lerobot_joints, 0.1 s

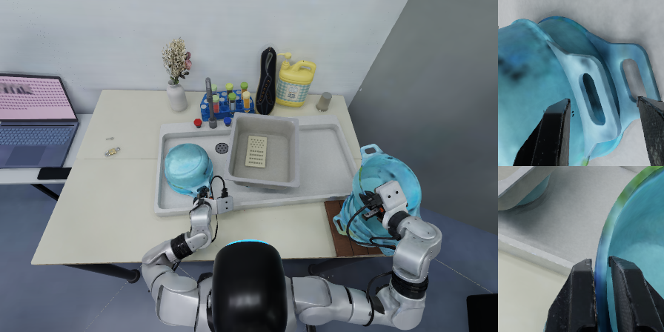R joints 20 -80 -80 -17 38 73 69, 230 -322 289, 81 24 -54, 39 -90 19, 7. L joints -38 36 -47 -29 77 64 -79, 334 118 84, 73 2 -68, -68 -4 -73, 35. Camera -21 27 868, 51 -7 -86, -4 -100 5
{"right_j1.pos": 19.6, "right_j2.pos": -80.5, "right_j3.pos": -79.9, "right_j4.pos": -17.4, "right_j5.pos": 38.4, "right_j6.pos": 73.3, "right_j7.pos": 68.7, "right_grip.pos": 8, "left_j1.pos": -37.9, "left_j2.pos": 35.6, "left_j3.pos": -47.0, "left_j4.pos": -28.6, "left_j5.pos": 76.9, "left_j6.pos": 64.4, "left_j7.pos": -79.1, "left_grip.pos": 42}

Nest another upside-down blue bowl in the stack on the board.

{"right_j1.pos": 24.1, "right_j2.pos": -79.0, "right_j3.pos": -82.0, "right_j4.pos": -17.7, "right_j5.pos": 33.8, "right_j6.pos": 71.4, "right_j7.pos": 71.0, "right_grip.pos": 0, "left_j1.pos": -39.0, "left_j2.pos": 35.6, "left_j3.pos": -46.9, "left_j4.pos": -26.2, "left_j5.pos": 74.7, "left_j6.pos": 64.4, "left_j7.pos": -77.4, "left_grip.pos": 43}
